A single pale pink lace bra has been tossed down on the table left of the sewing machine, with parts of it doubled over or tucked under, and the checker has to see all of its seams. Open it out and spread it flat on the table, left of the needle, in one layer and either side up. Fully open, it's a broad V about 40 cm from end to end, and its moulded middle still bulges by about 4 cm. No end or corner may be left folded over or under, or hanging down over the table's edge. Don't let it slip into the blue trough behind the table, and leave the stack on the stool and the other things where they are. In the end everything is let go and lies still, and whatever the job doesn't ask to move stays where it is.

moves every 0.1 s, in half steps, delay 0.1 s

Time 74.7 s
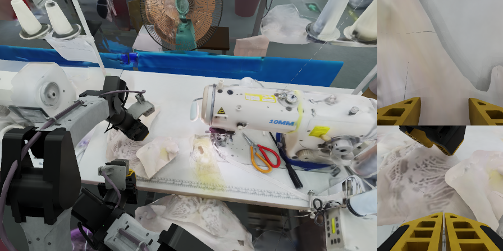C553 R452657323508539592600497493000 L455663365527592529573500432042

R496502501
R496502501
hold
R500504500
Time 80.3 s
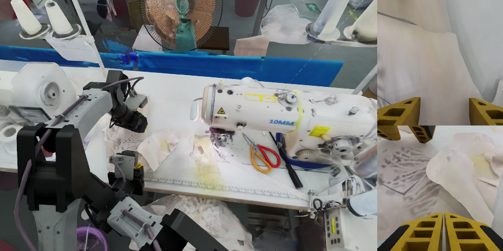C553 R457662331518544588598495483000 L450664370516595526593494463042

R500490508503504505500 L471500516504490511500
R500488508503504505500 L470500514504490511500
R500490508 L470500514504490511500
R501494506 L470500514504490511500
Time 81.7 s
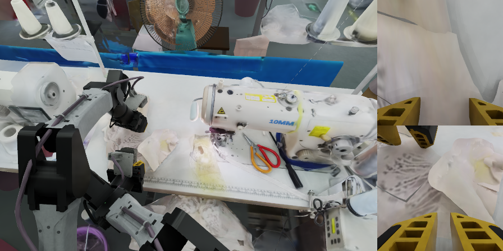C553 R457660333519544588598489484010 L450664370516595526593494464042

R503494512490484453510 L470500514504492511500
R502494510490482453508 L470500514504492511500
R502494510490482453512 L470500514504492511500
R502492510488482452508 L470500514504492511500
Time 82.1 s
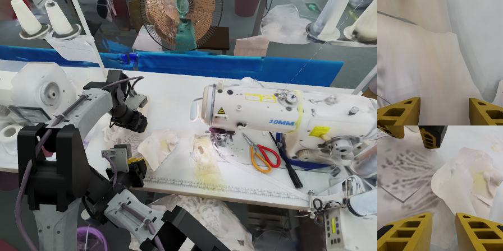C553 R457659335522544587594468493024 L450664370516595526593494464042

R503492512488482452511 L470500514504492511500
R501492512490482453508 L470500514504492511500
R501492512490482453511 L470500514504492511500
R502494510490482451508 L470500514504492511500
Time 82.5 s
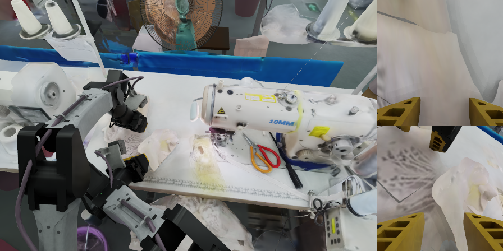C553 R458658337525544586585447503038 L450664370516595526593494464042

R502494510490482451511 L470500514504492511500
R502494510488482452508 L470500514504492511500
R502494508492488463500 L470500514504492511500
R501496504495492477500 L470500514504492511500
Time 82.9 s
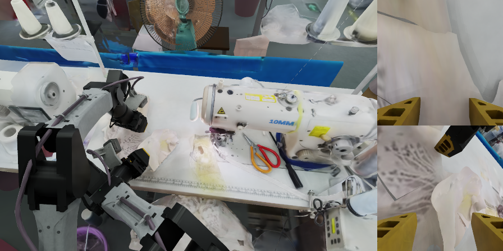C553 R458657338527543586571430512049 L450664370516595526593494464042

R500498502497496488500 L470500514504492511500
R500500500498498492500 L470500514504492511500
L470500514504492511500
L470500514504492511500
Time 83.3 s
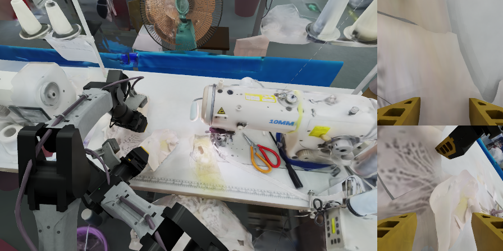C553 R458657338528542586568428514049 L450664370516595526593494464042

L470500514504492511500
L470500514504492511500
L470500514504492511500
L470500514504492511500
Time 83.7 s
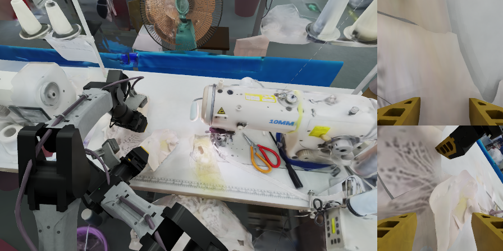C553 R458657338528542586566427514049 L450664370516595526593495464042

L470500514504492511500
L470500514504492511500
L470500514504492511500
R508504498496496493500 L470500514504492511500
R514510499494492481500 L470500514504492511500
R521512502493492479500 L470500514504492511500
R528514504491494479500 L470500514504492511500
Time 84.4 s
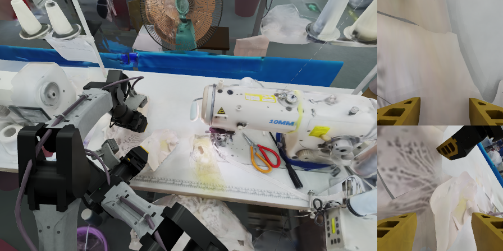C553 R459658339528542586562423517049 L450664370516595526593495464042

R528508508493496485500 L470500514504492511500
R525502513496498493500 L470500514504492511500
R525500513 L470500514504492511500
R530498518 L472500514503492512500
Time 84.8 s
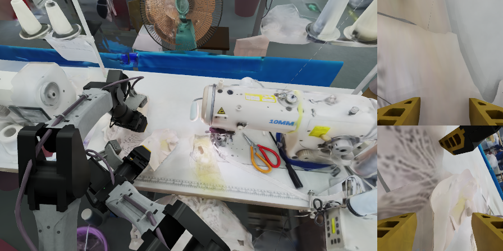C553 R460659340529541586557420519049 L450664371515595526593495464042

R537492519499502504500 L472502512502492510500
R541486518501506512500 L474500512502492510500
R548480514502510518500 L474500512502494510500
R552474513505514525500 L474500512502494510500
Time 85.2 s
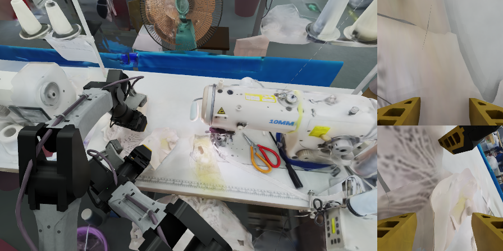C553 R462659341528542587559421519049 L450664371515595527593496465042

R555470509509518535500 L476500511502494510500
R549466500511520541500 L475500509502494510500
R538464498509516533500 L475500509502494510500
R534462497511516534500 L475502509502494510500
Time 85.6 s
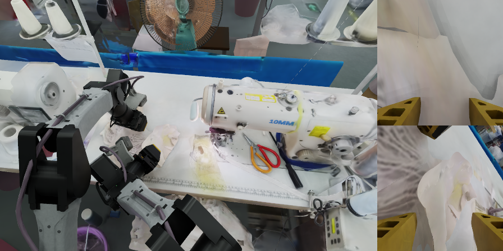C553 R468659341530543585570429511049 L449664371514595527594496465042

R530460496513516534500 L475502509502494510500
R530458496514518536500 L475500507502494508500
R522456497513514530500 L475502507502494508500
R522454495513514530500 L475502507502494508500
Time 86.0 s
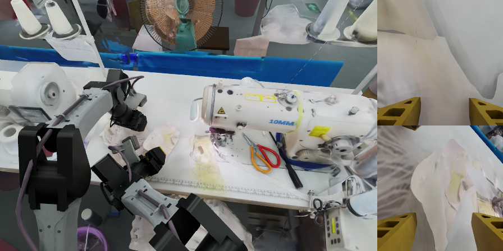C553 R471659341531543585578437504049 L449664371514595527594496465042

R521454491513514530500 L475502507502494508500
R522454489515514534500 L477502507502494508500
R520454490513512530500 L477502507502494508500
R515456495511510524500 L477502505502494508500
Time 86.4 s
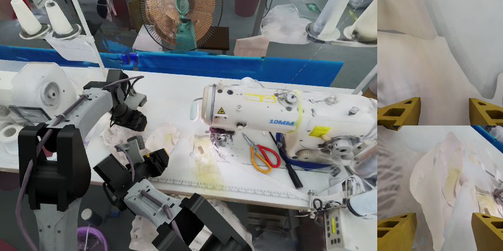C553 R473659340531543584584445497049 L449664371514595527594496465042

R510456498510506518500 L477502507502494508500
R507460496507504513500 L477502505502496508500
R507460496506502511500 L477502505502494508500
R507460496506502509500 L477502505502496508500
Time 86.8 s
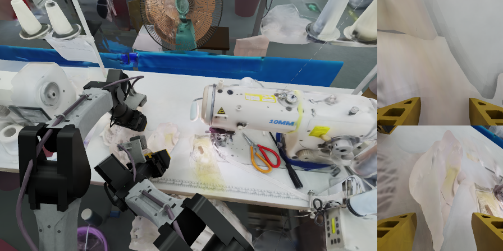C553 R474658340531543584586449494049 L449664371514595527594496465042

R506462499506502509500 L477502505502496508500
R502474502504502507500 L477502505502494508500
R502490500 L477502505502494508500
L477502505502496508500
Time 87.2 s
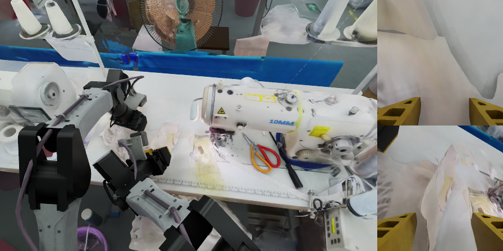C553 R474652340530542585588453492049 L449664371514595527594496465042

R502506498 L477502505502496508500
R500506498 L477502505502496508500
R500504498 L477502505502494508500
R500504498 L477502505502494508500
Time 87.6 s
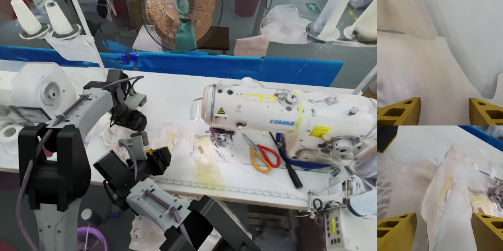C553 R474653340531542585588453492049 L449664371514595527594496465042

L477502505502494508500
L477502505502496508500
L477502505502496508500
L477502505502496508500
L477502505502494508500
R509500496504506511500 L477502505502494508500
R519496492509514525500 L477502505502494508500
R529492490514520536500 L477502505502496508500
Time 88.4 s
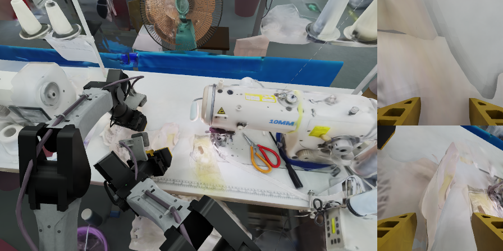C553 R475654339531543585588454491049 L449664371514595527594496465042

R529480494519524543500 L477502505502496508500
R531478493522526546500 L477502505502496508500
R533482493523526548500 L477502505502494508500
R535490491520524547500 L477502505502494508500
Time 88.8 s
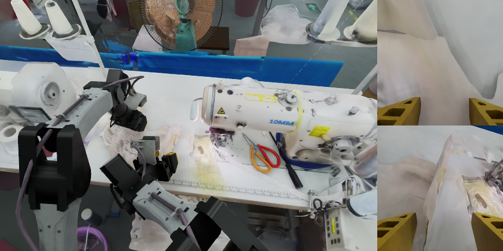C553 R481653336533543584594475477049 L449664371514595527594496465042

R535494491520524545500 L477502505502494508500
R531496491519522541500 L477502505502496508500
R525498493516518535500 L477502505502496508500
R521498493514514530500 L477502505502494508500
